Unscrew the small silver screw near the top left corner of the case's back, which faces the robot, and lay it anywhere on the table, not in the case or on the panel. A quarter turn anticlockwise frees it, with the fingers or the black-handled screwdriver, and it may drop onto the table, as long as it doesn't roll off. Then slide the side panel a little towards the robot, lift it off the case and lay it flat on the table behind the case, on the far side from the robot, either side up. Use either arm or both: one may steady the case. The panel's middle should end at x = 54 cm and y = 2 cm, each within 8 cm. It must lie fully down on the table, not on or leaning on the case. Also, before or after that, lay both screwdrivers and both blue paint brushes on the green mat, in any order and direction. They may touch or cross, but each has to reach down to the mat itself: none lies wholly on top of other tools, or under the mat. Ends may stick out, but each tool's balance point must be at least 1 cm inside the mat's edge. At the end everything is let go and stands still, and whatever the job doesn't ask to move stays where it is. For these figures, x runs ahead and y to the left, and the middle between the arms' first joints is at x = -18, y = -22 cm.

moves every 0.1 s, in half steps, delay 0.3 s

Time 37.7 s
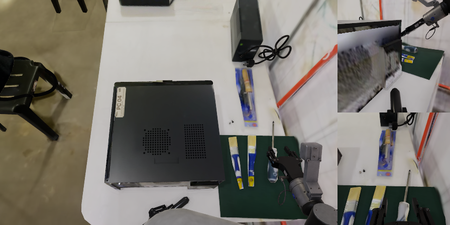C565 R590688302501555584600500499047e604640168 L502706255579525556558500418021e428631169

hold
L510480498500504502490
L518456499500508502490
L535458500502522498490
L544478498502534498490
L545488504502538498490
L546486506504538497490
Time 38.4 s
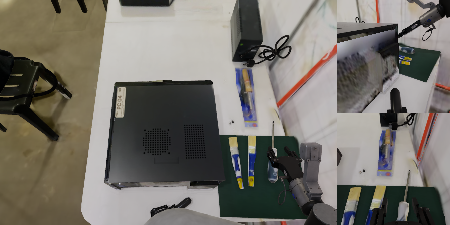C565 R590688302501555584600500499047e604640168 L505703254582527551553500415021e426630169

L552488506504538497490
L560488507504538497490
L567488512504530497490
L574490515504520497490
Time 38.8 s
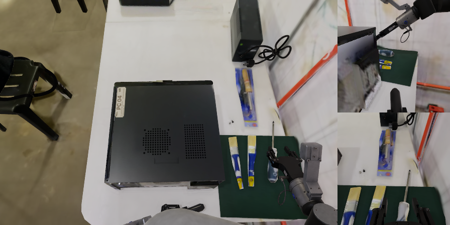C565 R590688302501555584600500499047e604640168 L514702252592527527528499404021e420637178

L576490512504518497490
L576490512502514498490
L576490514502508498490
L578490512501506496490
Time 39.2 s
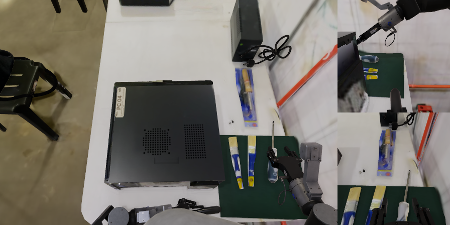C565 R590688302501555584600500499047e604640168 L527702253596527508508499400021e422648188

L551490511501504496490
L545494510502504498490
L548500507
L550494507502504498490
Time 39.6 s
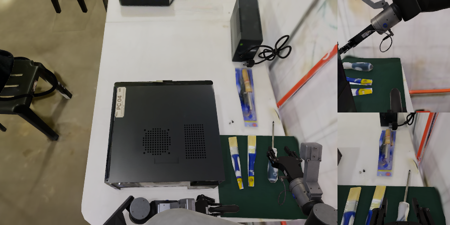C565 R590688302501555584600500499047e604640168 L542702255596526502502499400021e430657194

L540494509
L528494507
L519500505e502510522
L515506503e496510523
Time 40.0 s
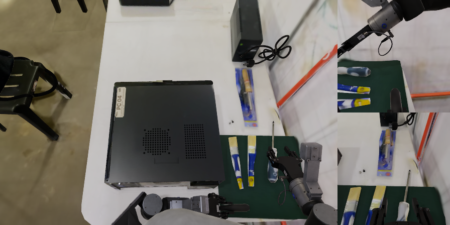C565 R590688302501555584600500499047e604640168 L550703256596527499500499400021e435660197

L513508502502502498490
L513504502
L513502504
L513502504
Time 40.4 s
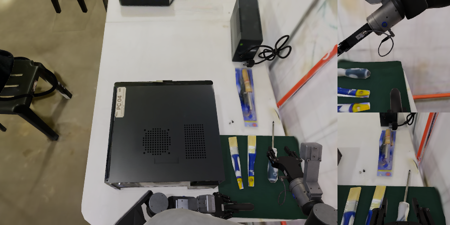C565 R590688302501555584600500499047e604640168 L553704256596527499499500400021e436661200

L511506502
L506506501e495504515
L502508500498502502515e490504514
L500500500500500500515
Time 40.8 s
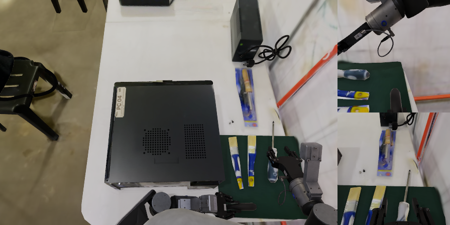C565 R590688302501555584600500499047e604640168 L556705256597525499499501400021e438662202

L500500500500500500513
hold
hold
hold
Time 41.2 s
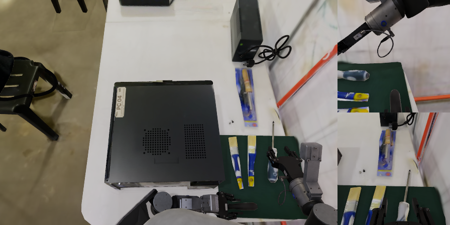C565 R590688302501555584600500499047e604640168 L557705256597525499498501400033e437663204

hold
L494474501
L488450500
L464450501500496502479
L441464499501492506479
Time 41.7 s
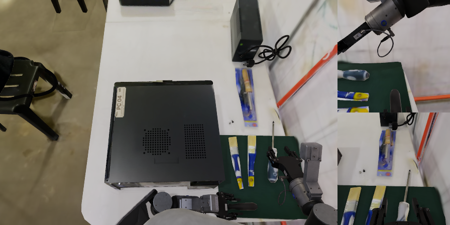C565 R590688302501555584600500499047e604640168 L556705256597526498498500400035e436662203

L444480496501492506487
L442484497501490506500
L432488496499488506500
L426488496500488508500
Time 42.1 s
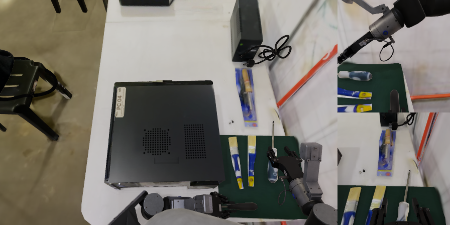C565 R590688302501555584600500499047e604640168 L547697256596529502502500400015e428657197

L426486498501484506500
L427482500502480502500
L430484495502480502500
L431482499502476500500
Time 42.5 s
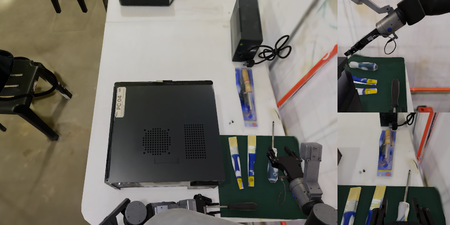C565 R590688302501555584600500499047e604640168 L535695255594533509510500400015e421650191

L431476501504470497500
L453484499504478499500
L457484498504478497500
L449474510507470493500
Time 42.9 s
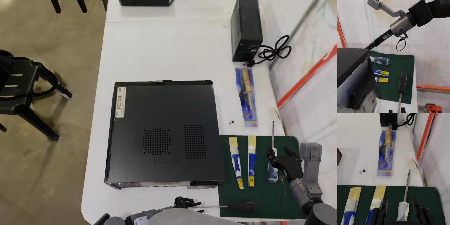C565 R590688302501555584600500499047e604640168 L521692256591533526527503404015e414637182

L440476505507466493500
L440478503507464493500
L438480504505464493500
L438478504505466493500
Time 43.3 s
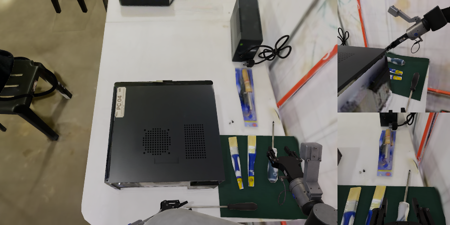C565 R590688302501555584600500499047e604640168 L509686257584526548548506412015e415624173

L438478506507466495500
L440480503507464495500
L440478505507464493500e523468481
L438478506507464493500e518472486
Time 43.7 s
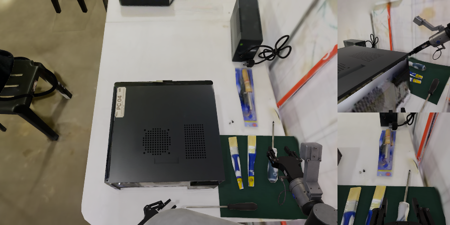C565 R590688302501555584600500499047e604640168 L498682258572520566566506425015e419614166

L443476502507466493500
L443476502507466493500
L442476505507466493500
L442478505507466493500e511490494
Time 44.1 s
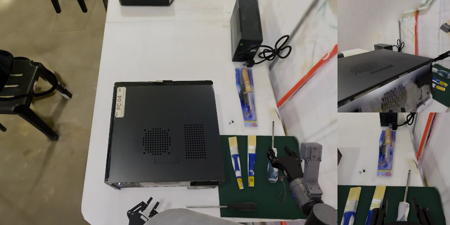C565 R590688302501555584600500499047e604640168 L485677260553512584584506446015e424608162

L462486503505480495500e487498505
L478486500503486495500
L470484504505482495500
L470484504505482495500e493500503
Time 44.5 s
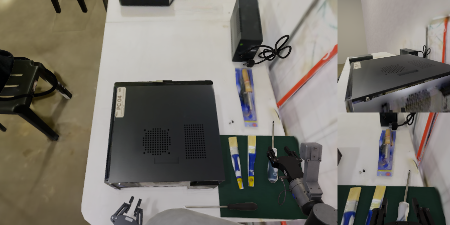C565 R590688302501555584600500499047e604640168 L473673261533506594594504467015e430605160

L474488503504486497500e477504508
L486488503504490497500
L489490504504490497500
L487490505504490497500e481506508
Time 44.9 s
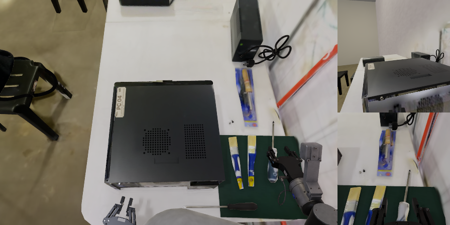C565 R590688302501555584600500499047e604640168 L467671261521503598598502479015e429605160

L486490503502492498500e470506512
L492492501501496496500
L491490504504494497500
L491492504504494497500
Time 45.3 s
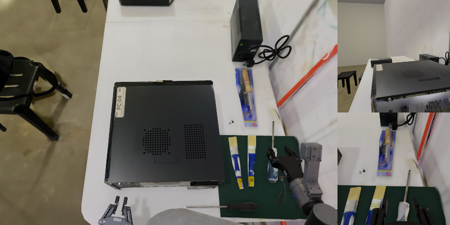C565 R590688302501555584600500499047e604640168 L464669261514501599599501486015e427606160

L496494503e481506510
Le478506510
L504498501
hold
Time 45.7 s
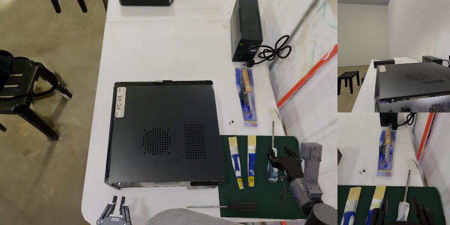C565 R590688302501555584600500499047e604640168 L462668262510500599599500490015e426606161

hold
hold
hold
hold
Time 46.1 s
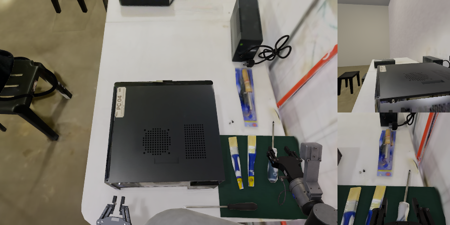C565 R590688302501555584600500499047e604640168 L462668262511500599599500489015e423607162

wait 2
L501498504500498488500
L500498510499494476500
L503498516498494468500
L503498518499492464500e453536533
L503498518499492462500e452540537
L505498517499494462500
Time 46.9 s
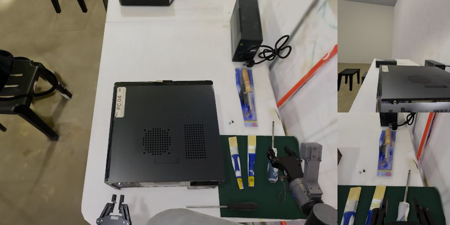C565 R590688302501555584600500499047e604640168 L462668263507499600599488493015e421609164

L505496515499494464500
L505498515500494465500
L504498511500498480500
L504498511501500494500
